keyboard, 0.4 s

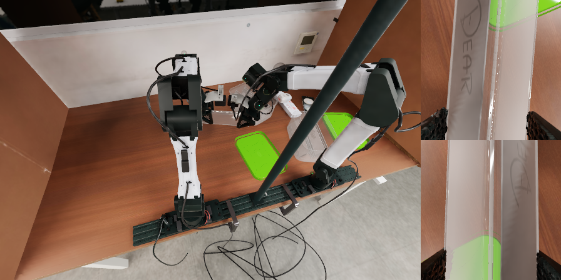R 125 522 511, -44 89 6, 15 1 99, 58. L 3 514 529, 46 89 -5, -8 -2 -100, 57. Camera 667, 0 79 61, 100 0 0

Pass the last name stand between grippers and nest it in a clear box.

R> x4 L> x1
